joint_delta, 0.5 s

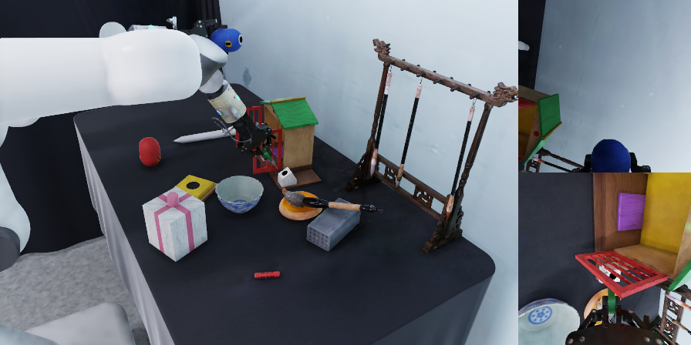R joints 89 6 -112 -65 45 58 15, 590 -23 107, 54 -6 -84, 84 -10 54, 9. L joints -18 23 21 -118 -124 -36 32, 564 173 334, 99 -9 -12, 14 31 94, 56. Camera 178 -813 621, 38 75 -54, 90 -45 0

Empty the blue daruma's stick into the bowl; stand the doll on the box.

R513498482497531494486491 L500500500500500500500490
